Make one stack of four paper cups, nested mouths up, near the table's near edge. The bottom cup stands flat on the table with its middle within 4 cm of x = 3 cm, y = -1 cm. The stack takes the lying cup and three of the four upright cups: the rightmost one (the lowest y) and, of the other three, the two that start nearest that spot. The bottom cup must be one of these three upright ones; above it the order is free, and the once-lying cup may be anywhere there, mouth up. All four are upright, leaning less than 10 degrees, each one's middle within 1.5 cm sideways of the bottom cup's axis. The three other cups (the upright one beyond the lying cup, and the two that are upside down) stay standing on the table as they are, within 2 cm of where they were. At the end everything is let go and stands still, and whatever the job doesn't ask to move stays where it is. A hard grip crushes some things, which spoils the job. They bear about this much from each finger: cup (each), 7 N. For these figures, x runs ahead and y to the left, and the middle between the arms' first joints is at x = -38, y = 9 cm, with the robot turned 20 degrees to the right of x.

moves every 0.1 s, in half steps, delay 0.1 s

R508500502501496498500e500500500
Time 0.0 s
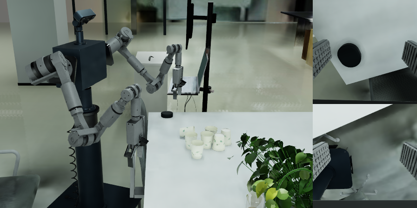C520 R477688575497600500464499407082e430658580 L532686781499600500464500407083e500665798

R522506512504482493500e498502499 L503498497
R547506523509466484500e497500497 L505498497
R570502538511454476500e497498495
R589496553513442468500e498496493
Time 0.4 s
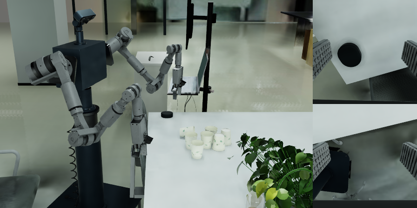C520 R486687578508600504482505402082e430657579 L532686781499600500464500407082e500665798

R598486573516436463500e498496491
R598472589518436457500e498496491
R595456601519438453500e496496491
R587440605522442450500e498496491
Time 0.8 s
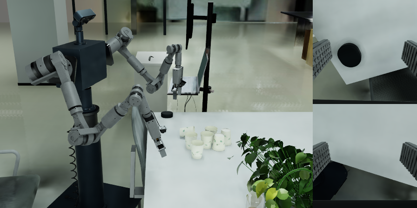C520 R508681595532591525534513407082e430656577 L532686781499600500464500407082e500665798

R576428602522448450500e498496491
R562422592521458454500e498496491
R547422577520466458500e498496493
R535430560518476465500e495498495
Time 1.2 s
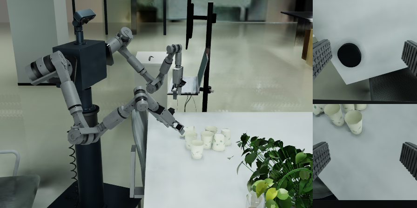C520 R524663615549569552569505428082e430655575 L532686781499600500464500407082e500665798

R524448542515484475500e497500495
R510472524510492486500e497502497
R502496509e496502499
R497506503
